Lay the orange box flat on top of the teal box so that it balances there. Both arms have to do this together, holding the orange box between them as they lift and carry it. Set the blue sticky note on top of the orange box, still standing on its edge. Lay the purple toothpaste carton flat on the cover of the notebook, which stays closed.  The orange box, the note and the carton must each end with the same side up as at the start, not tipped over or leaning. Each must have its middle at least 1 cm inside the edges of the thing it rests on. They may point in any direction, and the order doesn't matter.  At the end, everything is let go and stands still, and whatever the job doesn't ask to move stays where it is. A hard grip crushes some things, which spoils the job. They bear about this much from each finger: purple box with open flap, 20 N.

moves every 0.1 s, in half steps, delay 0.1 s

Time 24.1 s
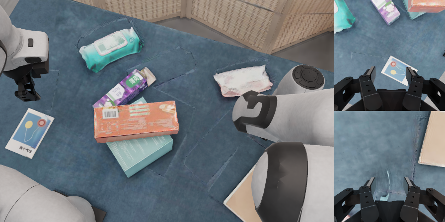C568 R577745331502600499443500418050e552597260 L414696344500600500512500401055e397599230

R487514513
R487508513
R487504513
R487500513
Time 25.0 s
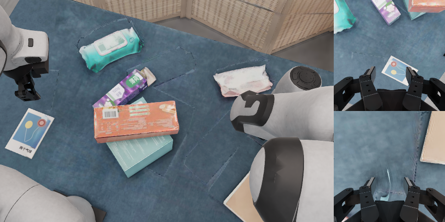C568 R576747333501600500442500419050e552598261 L414696344500600500512500401055e397599230

hold
hold
hold
hold
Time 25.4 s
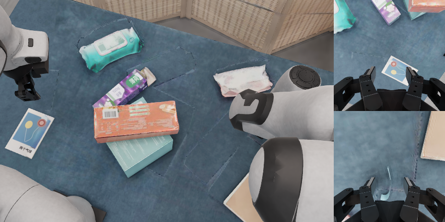C568 R575747333500600500441500419050e552598262 L414696344500600500512500401055e397599230

R502502499498496501460
R502500499498498501460
R502500499498498501460
R501500497498498501467
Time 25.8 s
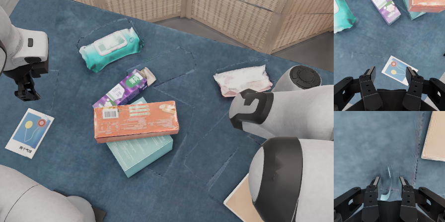C568 R576747333500600500442500418025e552598262 L414696344500600500512500401055e397599230

R501500497498498501483
R501500497498500501491
hold
hold
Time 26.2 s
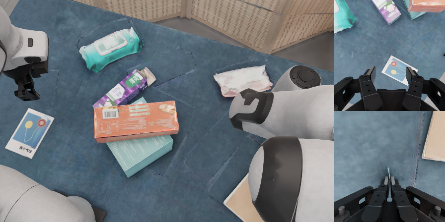C568 R576747334500600500443500418003e552598262 L414696344500600500512500401055e397599230

hold
hold
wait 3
R501482497
R501464497
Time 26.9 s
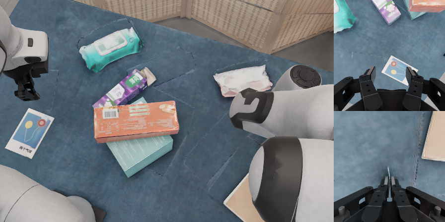C568 R576747333500600500442500418003e552598262 L414696344500600500512500401055e397599230

R501434497
R501406496
R500392494
R497388491
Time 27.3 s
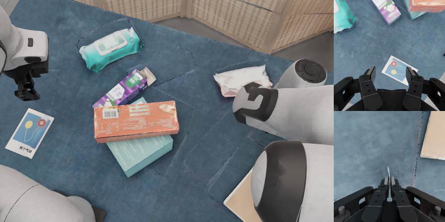C568 R576742335498600499442498418003e552596259 L414696344500600500512500401055e397599230

R495418487
R495448485
R496476482500500494497
R495492480500500494497
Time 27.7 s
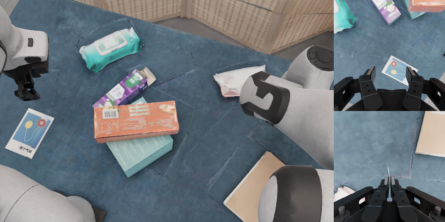C568 R576730336497600500443499418003e552592251 L414696344500600500512500401055e397599230

R497496478498502494497
R497494480500502494497
R498494482500502494497
R497492484500502494497
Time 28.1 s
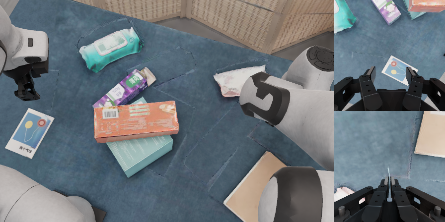C568 R576730335497600500443498418003e552592250 L414696344500600500512500401055e397599230

R497492484500502494497
R497492486500502494497
R497492486500502494497
R497492486500502494497
R497492486500502494497
R497492486500502494497
R497492486500500494497
R498490488
R499490492
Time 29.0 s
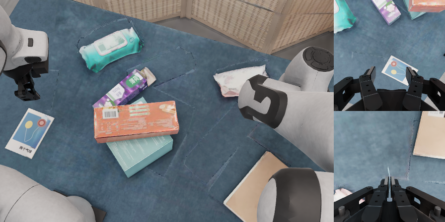C568 R576730334499600499443498418003e551591250 L414696344500600500512500401055e397599230

R501492496
R501494497
R501496497
hold
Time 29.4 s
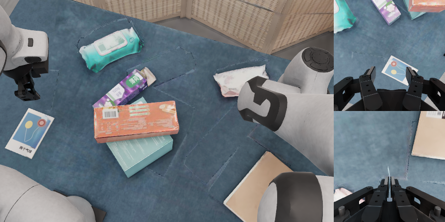C568 R576730333500600499443499418003e551591249 L414696344500600500512500401055e397599230

hold
hold
hold
hold
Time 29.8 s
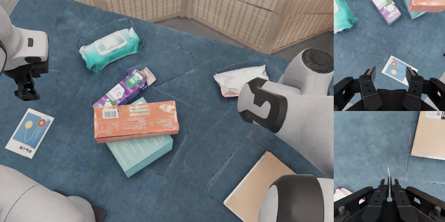C568 R576729333500600499443500418003e551591248 L414696344500600500512500401055e397599230

hold
hold
R485480501500496500497
R468458500500492500497
R444446498500486500497
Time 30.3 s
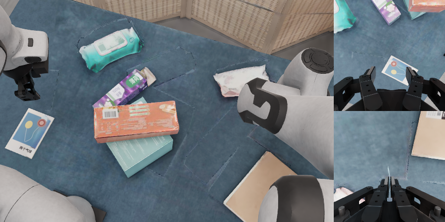C568 R575729333501600500444500417003e551590247 L414696344500600500512500401055e397599230

R423438490499482503497
R411440486499480503497
R406446484497478503497
R403452482496478501497
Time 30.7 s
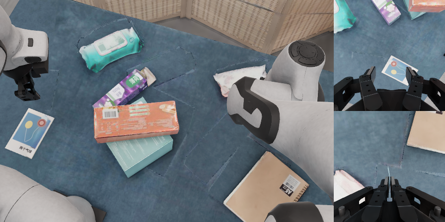C568 R565721334501600502451502413003e549588241 L414696344500600500512500401055e397599230

R406458484496476501497
R430470486496482501497
R432472485496482499497
R430472486496480499497
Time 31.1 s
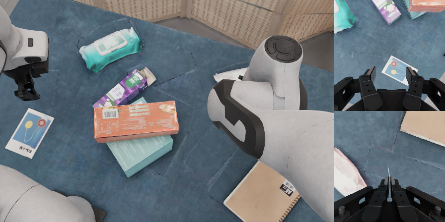C568 R552715333500600502461502408003e548586234 L414696344500600500512500401055e397599230

R417468486496478499497
R430474488496482499497
R428472489496482499497
R427470489496480499497
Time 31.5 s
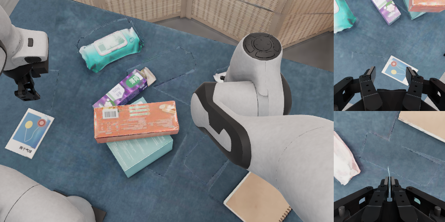C568 R541711332500600502470502405003e546585231 L414696344500600500512500401055e397599230

R418468488496478499497
R432472492496482499497
R428470495496480499497
R425468496496480499497
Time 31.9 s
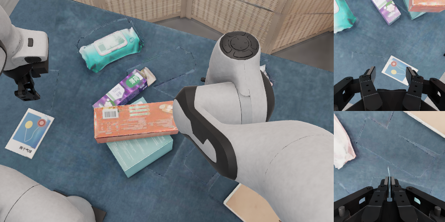C568 R530708330500600502479502402003e545585228 L414696344500600500512500401055e397599230

R415464498494476500497
R430470499494480500497
R425470498494478500497
R421472497494478502497
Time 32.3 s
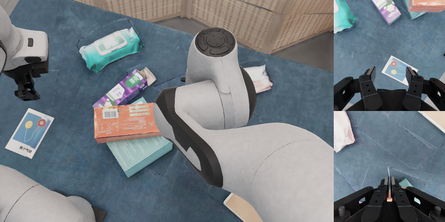C568 R519704330501600502489502401003e544585227 L414696344500600500512500401055e397599230

R412470496494474502497
R427476497494478502497
R421476497494476502497
R416480497494476502497
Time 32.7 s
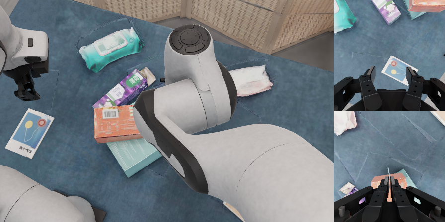C568 R508701329501600503498503400003e543585226 L414696344500600500512500401055e397599230

R406480496492472503497
R422486499492476501497
R418494501492474501497
R413506504492474501497
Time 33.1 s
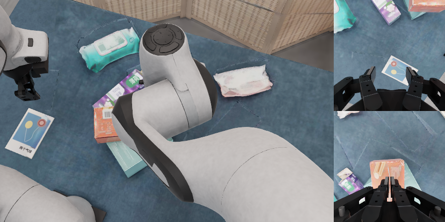C568 R498697328501600504508504400003e541585226 L414696344500600500512500401055e397599230

R403512506490470501497
R417516505490476501497
R430532507490478501497
R448544509490482501497
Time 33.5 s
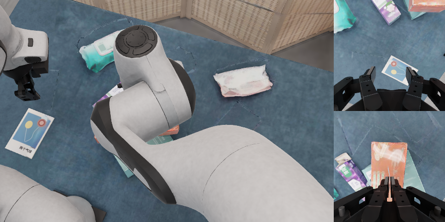C568 R486697327500600504517504402003e539585229 L414696344500600500512500401055e397599230

R457550510492484501497
R460548514494486502497
R463542515494488502497
R471536514496490501497
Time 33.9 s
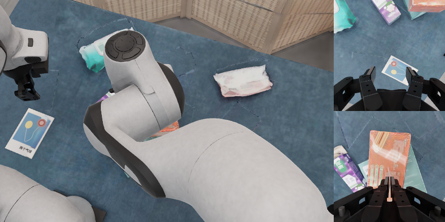C568 R482702326501600502522502402003e536586233 L414696344500600500512500401055e397599230

R477532514496490501497
R482530515496492501497
R484530514496492501497
R484530514496492501497
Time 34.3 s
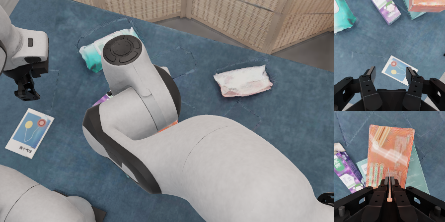C568 R481706326501600501523501403003e535587236 L414696344500600500512500401055e397599230

R483528512496492501497
R485524512496494501497
R485518512496494501497
R485514512496494501497
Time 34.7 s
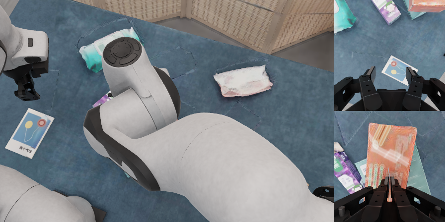C568 R481708326501600501523501403003e534588237 L414696344500600500512500401055e397599230

R485510512499494503497
R485510512499494503497
R485510512496494501497
R486512509496494501497
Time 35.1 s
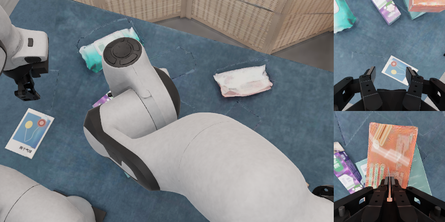C568 R480708327501600501523501403003e534588237 L414696344500600500512500401055e397599230

R488512508496494501497
R488512508496494501497
R488512508496494501497
R488512508496494501497
R488512508496494501497
R488510508496494501497
R489508510
R492504509
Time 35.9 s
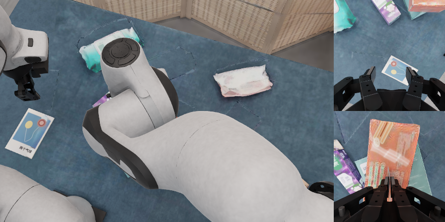C568 R479710327501600501525500403003e534588238 L414696344500600500512500401055e397599230

R498500507
R500498506
R501496504
R501498504
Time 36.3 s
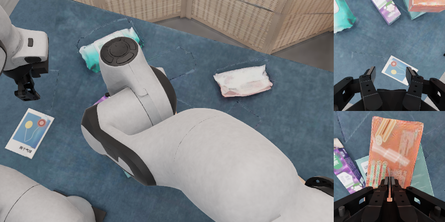C568 R479710327501600500526500403003e533588240 L414696344500600500512500401055e397599230

hold
hold
hold
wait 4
R499498496
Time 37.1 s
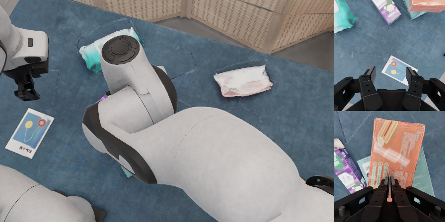C568 R479710328500600500526500403003e533589240 L414696344500600500512500401055e397599230

R499498496
R499498496
R499496496498500501540
R499496496498500501540
R499490496498500501540
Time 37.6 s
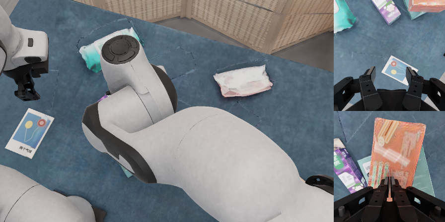C568 R479710328500600501526500404010e533589240 L414696344500600500512500401055e397599230

R500484494498502501540
R497454499498500501540
R497424503499496503540
R484426529496486508529
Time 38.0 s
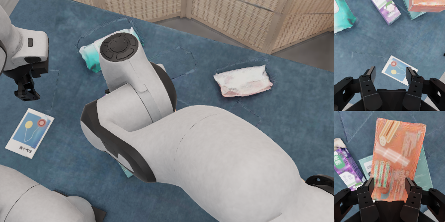C568 R478708329500600500527500404062e533589240 L414696344500600500512500401055e397599230

R475438551496476512516
R474460553496474512500
R469490563492470513500
R461514571490468514500
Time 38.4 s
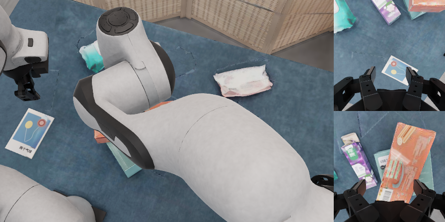C568 R476699336496600500538501408085e533589242 L414696344500600500512500401055e397599230

R459524567489472512500
R455536572489472512500
R453542573487470513500
R454542571487470513500
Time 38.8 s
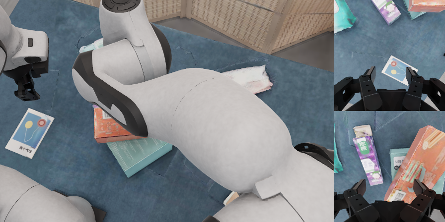C568 R472702346492600496552501415085e531594252 L414696344500600500512500401055e397599230

R458554567489472512500
R461564560489476512500
R461572553491478511500
R470552536492486509500
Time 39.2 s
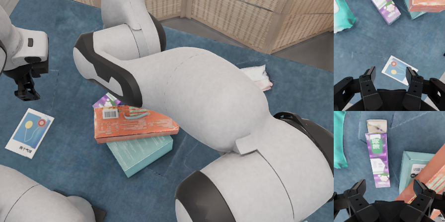C568 R468711356488599490564500423085e528602264 L414696344500600500512500401055e397599230

R475552525494490506500
R478546516496494506500
R480542511497494503500
R482540510498496505500
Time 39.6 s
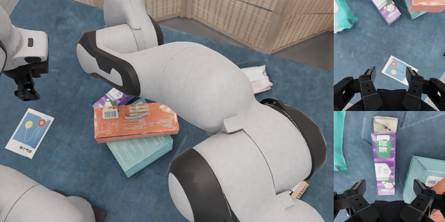C568 R466721360487598486569499427085e526610272 L414696344500600500512500401055e397599230

R484532510
R486526509
R486520509
R487516506
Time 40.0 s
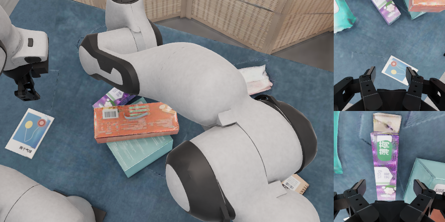C568 R465727361486598484570498428085e525613276 L414696344500600500512500401055e397599230

R487514506
R487514505
R489514504
R489512504
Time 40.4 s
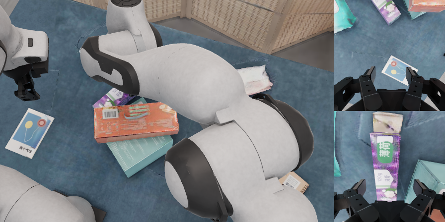C568 R465730361486598484570498428085e525615277 L414696344500600500512500401055e397599230

R489506506
R489500506
R489496506
R489494506
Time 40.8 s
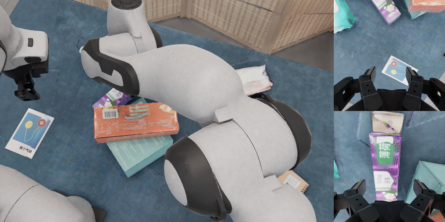C568 R465732361486598484570498428085e525616277 L414696344500600500512500401055e397599230

R489494504
R491496503
R494498500
R496498499
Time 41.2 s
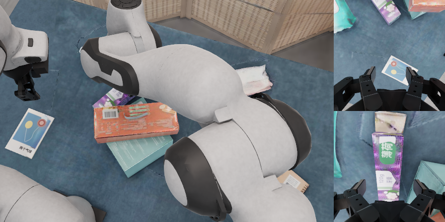C568 R464731362485598485570500428085e525616277 L414696344500600500512500401055e397599230

R496498499
R496498499
R496498499
R495498498
R497498497
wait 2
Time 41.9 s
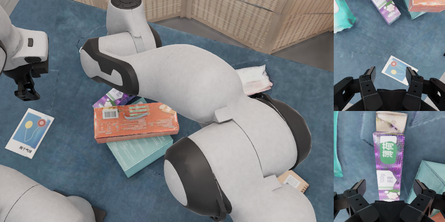C568 R464731362485598485570500428085e525616278 L414696344500600500512500401055e397599230

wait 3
R497522497
R497542497
R497542499
R499552498
R502550499
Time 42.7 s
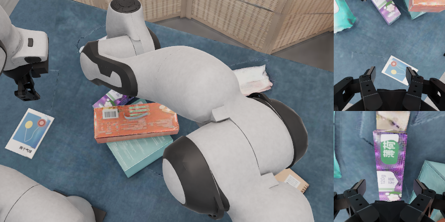C568 R462735361484598485570501428085e524617278 L414696344500600500512500401055e397599230

R503546501
R503540501
R503532503
R503526503
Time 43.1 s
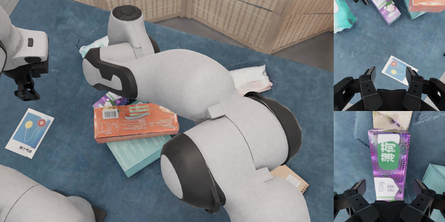C568 R462741361484598485569500428085e523620280 L414696344500600500512500401055e397599230

R504524505
R504522505
R504524505
R504522505
